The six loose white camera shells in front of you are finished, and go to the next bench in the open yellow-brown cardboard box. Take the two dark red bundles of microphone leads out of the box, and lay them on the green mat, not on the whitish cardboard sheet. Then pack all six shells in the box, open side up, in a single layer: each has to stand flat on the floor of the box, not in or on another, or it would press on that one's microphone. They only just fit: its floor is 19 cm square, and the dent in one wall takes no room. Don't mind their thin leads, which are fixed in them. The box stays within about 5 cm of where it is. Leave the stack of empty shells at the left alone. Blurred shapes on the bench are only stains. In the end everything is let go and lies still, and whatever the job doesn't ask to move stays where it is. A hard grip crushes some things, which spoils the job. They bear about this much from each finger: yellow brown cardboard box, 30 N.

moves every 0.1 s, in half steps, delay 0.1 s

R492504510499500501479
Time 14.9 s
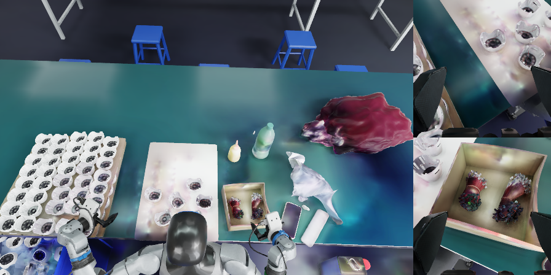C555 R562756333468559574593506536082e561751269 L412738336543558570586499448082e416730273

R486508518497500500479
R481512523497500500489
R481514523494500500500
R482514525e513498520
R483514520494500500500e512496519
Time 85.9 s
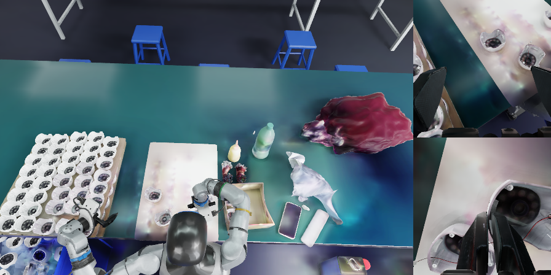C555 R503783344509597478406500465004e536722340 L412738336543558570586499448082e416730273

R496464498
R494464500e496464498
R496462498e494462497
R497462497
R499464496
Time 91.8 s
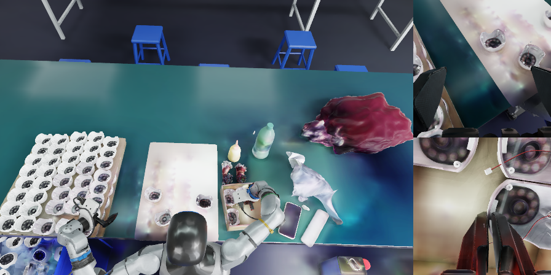C555 R552786359477597496479499598004e563713324 L412738336543558570586499448082e416730273

hold
hold
R503500500500500500514
R501500499500500500509
R501500499500500500505
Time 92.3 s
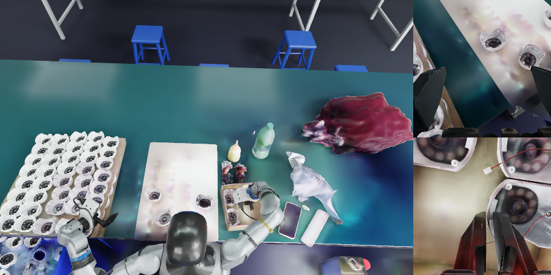C555 R552787359477597497479498598010e563714324 L412738336543558570586499448082e416730273

hold
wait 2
R500488500
R500476500
R500468500
R500468500
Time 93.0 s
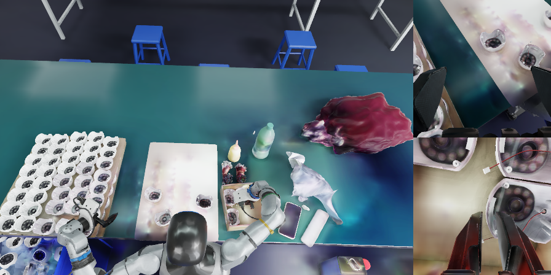C555 R552784359476597497479497598013e563712323 L412738336543558570586499448082e416730273

R499468499
R500478500
R500478500
R500474500
R499466501
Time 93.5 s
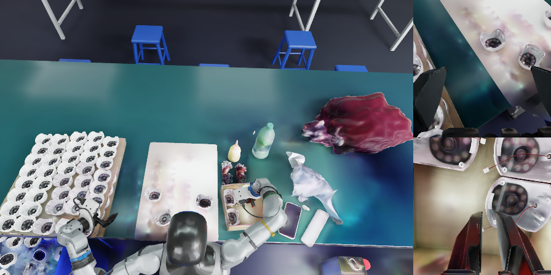C555 R552778359477597497478498598013e564709321 L412738336543558570586499448082e416730273

R499466499
R497466500
R497476500
R496488501
R494494503
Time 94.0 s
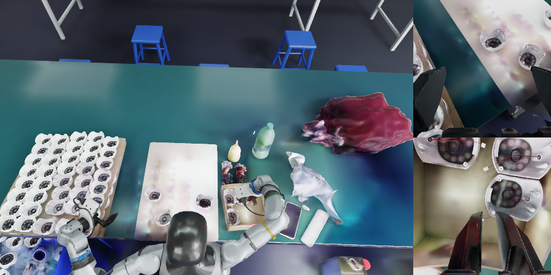C555 R553772359478597497478498598013e564706319 L412738336543558570586499448082e416730273

R494496503
R494496503
R497498503
R497498503
hold
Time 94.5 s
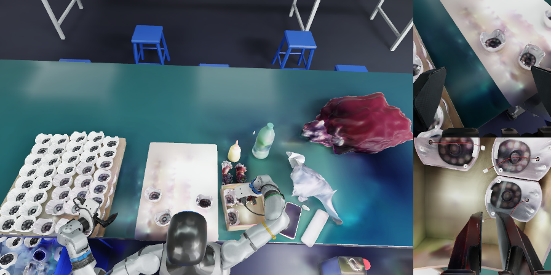C555 R552771359477597497479498598013e564706319 L412738336543558570586499448082e416730273

hold
hold
R490500504499492499500e495500507
R460500509500470494500e485500522
R423502513502442490500e471500537
R393506508503416486500e457502548
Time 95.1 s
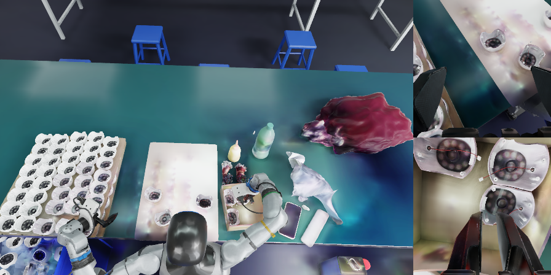C555 R547771361478597494469498595013e562706322 L412738336543558570586499448082e416730273

R372504503506400486500e447504554
R369504495509396489500e441506551
R377502487510402491500e441508543
R402500484510418493500e450506532
R437498487509444495500e468504518
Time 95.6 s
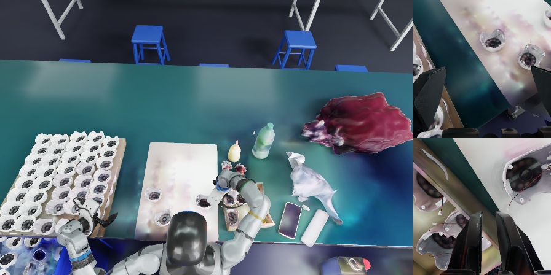C555 R519773359493599488413500550013e550708332 L412738336543558570586499448082e416730273

R472498496506472497500e485502508
R492496500504490499500
hold
hold
hold
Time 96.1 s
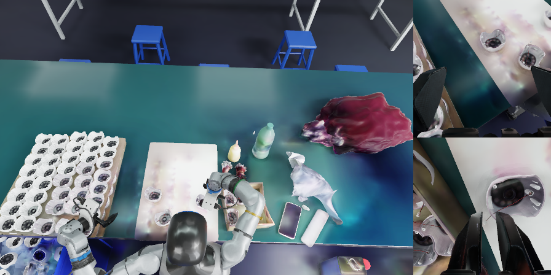C555 R513773357496599489406500534013e546708335 L412738336543558570586499448082e416730273

hold
R503510503
R503524503
R501534501
R503536503
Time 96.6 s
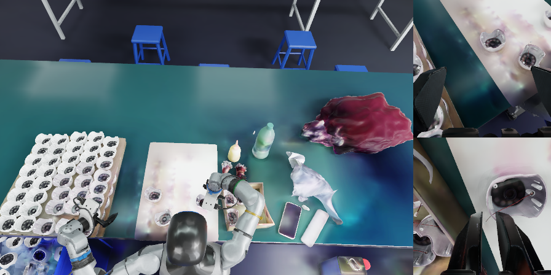C555 R513775357497599490406500533013e546709335 L412738336543558570586499448082e416730273

R504530502
R507532502
R506534500
R506538500
R506538500
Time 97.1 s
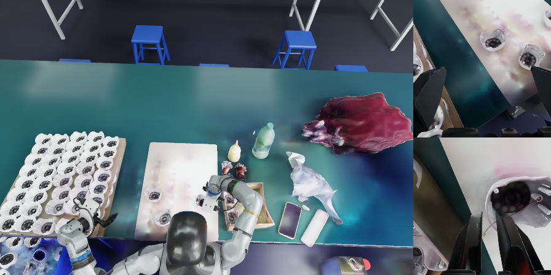C555 R513781358496599490406500533013e545713336 L412738336543558570586499448082e416730273

R506532500
R506524500
R506520500
R507516499
R506512497
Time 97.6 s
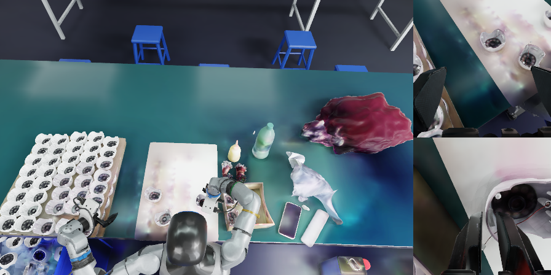C555 R513786358496599490406500533013e544716337 L412738336543558570586499448082e416730273

R506508497
R504508496
R504508496499502499487
R504508496499502499487
R503506497
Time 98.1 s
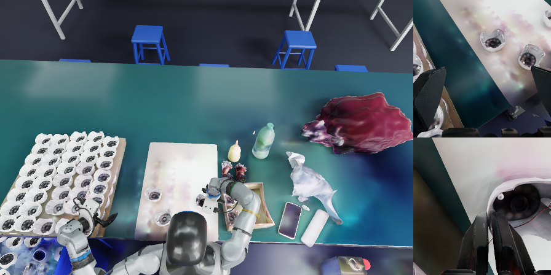C555 R513787358496599491406500534004e544716337 L412738336543558570586499448082e416730273

R503504497
R503504497
R503492497
R503480497
R501470499
R496462501
R493458501
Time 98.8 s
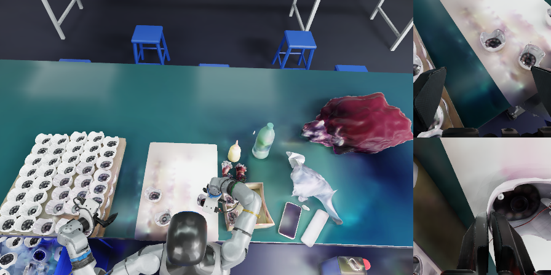C555 R515785358498600490406502534004e545715337 L412738336543558570586499448082e416730273

R492466500
R490466501
R490464501
R491458502
R490456501
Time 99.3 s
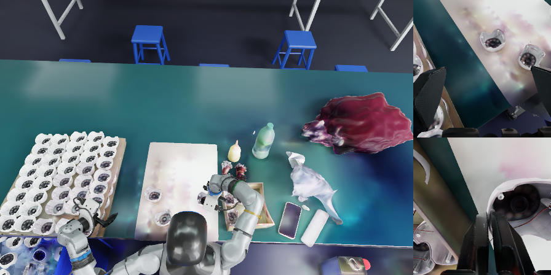C555 R515779358499600490406502534004e546711336 L412738336543558570586499448082e416730273

R490456501
R490466501
R492466500
R490462501
R490458501
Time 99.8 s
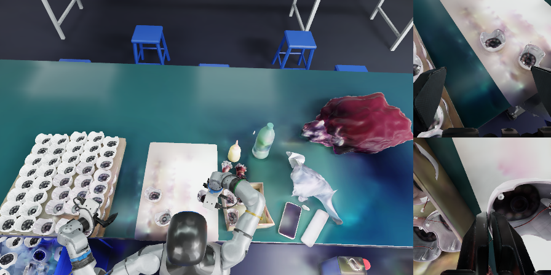C555 R515772358499599490406502534004e546708334 L412738336543558570586499448082e416730273

R490458501
R491456502
R490464501
R491476502
R491486502
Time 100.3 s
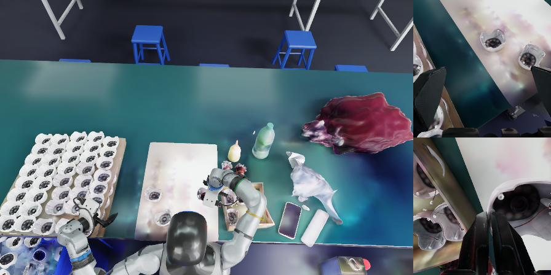C555 R515766358499599490406502534004e547705333 L412738336543558570586499448082e416730273

R491488502
R493488504
R493488504
R494492503
R496496501
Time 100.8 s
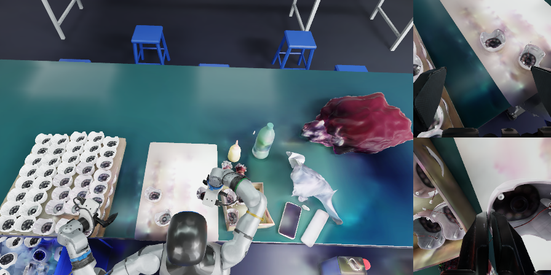C555 R514765358498599490406501534004e547705333 L412738336543558570586499448082e416730273

hold
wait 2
R513500505500510500497e507498496
R546498521503538500497e523496487
R596500534503574500497e542496472
R644502536501608499497e557496459
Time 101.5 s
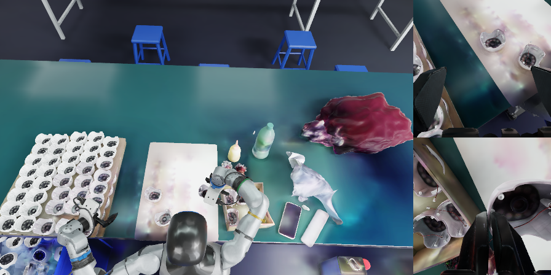C555 R518763360495600492411499546004e550704331 L412738336543558570586499448082e416730273

R676506524499628499497e562498449
R690512500497636500497e559502443
R684516476494630500497e552504442
R655518459494608500497e541506450
R602516464494572500497e524504467
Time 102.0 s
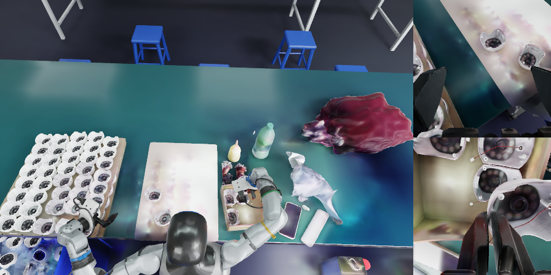C555 R556764363490599500487498599004e563704319 L412738336543558570586499448082e416730273

R552514477494534497497e509502486
R519510491497512497497
R509506495
R506506497
R504506496
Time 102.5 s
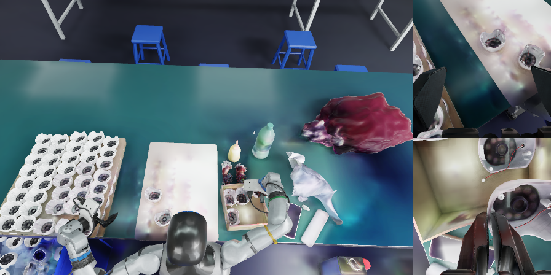C555 R565765360490599502510499600004e565704315 L412738336543558570586499448082e416730273

R504506496
R504504496
R503504497
R503504497
hold
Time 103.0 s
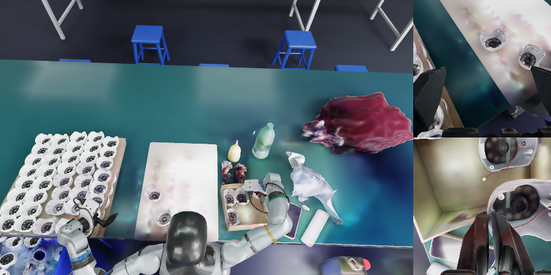C555 R566765360490600501510500600004e565704315 L412738336543558570586499448082e416730273

hold
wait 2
R501512501
R501524501503498500497
R501530501504496499497
R499530501506496500497
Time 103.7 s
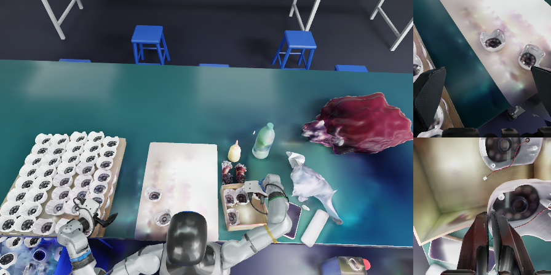C555 R566768360491600501510499599003e565705316 L412738336543558570586499448082e416730273

R499530501506496500497
R499530501
R497530500
R497532500
R499532501
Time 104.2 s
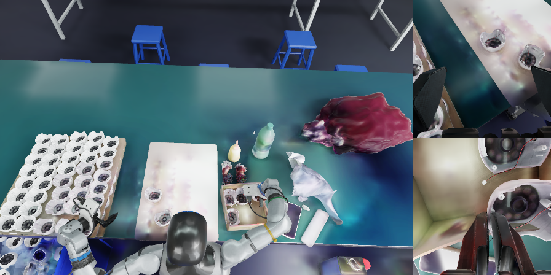C555 R566775360491599504508497600003e566707317 L412738336543558570586499448082e416730273

R499530501
R498528504
R497528506
R498528507
R498522507
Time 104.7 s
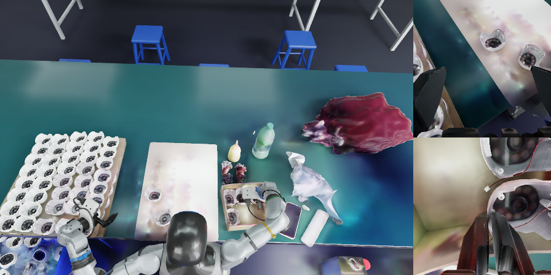C555 R566783359491600503507498600003e565711320 L412738336543558570586499448082e416730273

R498516507
R497510506
R497506506
R497502506
R497500503
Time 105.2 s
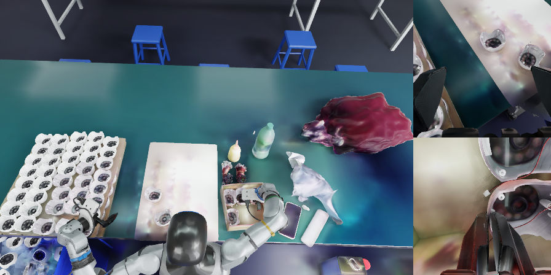C555 R567787360491600503507497600003e565713321 L412738336543558570586499448082e416730273

R497498503501500501514
R497498503501500501510
R497498503501500501505
hold
hold
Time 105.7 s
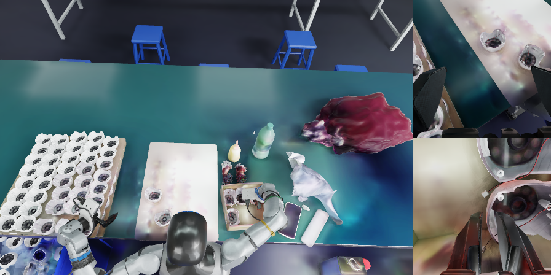C555 R566787360491600504507497600013e565713321 L412738336543558570586499448082e416730273

hold
R500488500
R500476500
R499468499
R502468496
R503470494
R506480495
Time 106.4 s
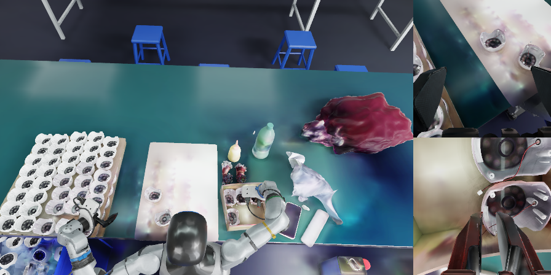C555 R565780361489599506508495600012e565710319 L412738336543558570586499448082e416730273

R506480495
R506476495
R506470495
R506470495
R504470496
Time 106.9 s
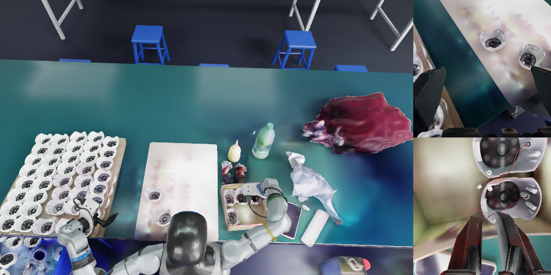C555 R565774361489599506508495600012e566707317 L412738336543558570586499448082e416730273

R504480496
R504492496
R504500496
R504500499
R504500499
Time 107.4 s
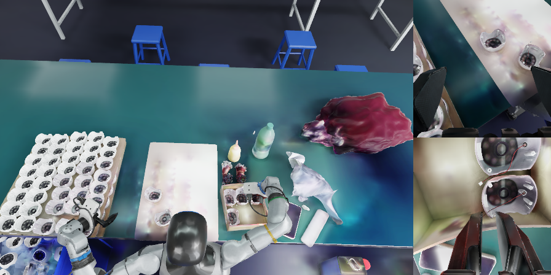C555 R566771361489599505508496600012e566706316 L412738336543558570586499448082e416730273

hold
hold
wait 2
L500502503e500502500
L502504509500498497500e500504503
L505510517503496494500e498510507
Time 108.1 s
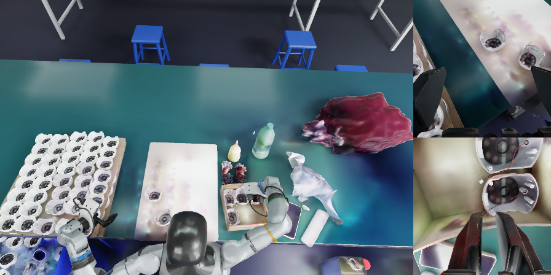C555 R566771361490599505508496600012e566706316 L412738337543557570586499448082e416730273

L509518527503496489500e497514511
L514526536503496486500e497518514
L516532542502494485500e496520520
L523536549501494483500e496524525
L532542552498494483500e494524529
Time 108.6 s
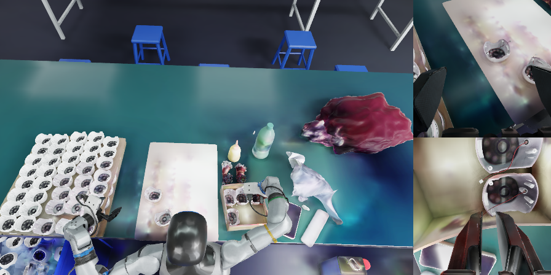C555 R566771361490599505508496600012e566706316 L414742344544551574588494453082e416734276

L538548557494494481500e496524534
L545550559492496483500e497522538
L554552559489496483500e498522542
L561556555485498487500e499520544
L568558551483500491500e499518547
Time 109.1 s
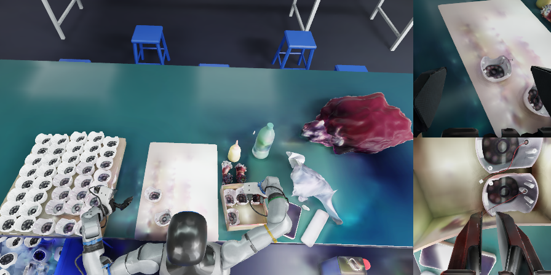C555 R566771361491599505508496600012e566706316 L422751358545546576589482458082e415739284

L573558544480502496500e501514548
L575558537479504500500e502510550
L575556529477504505500e503506551
L573556520477506510500e505502550
L570552512477508516500e506498548
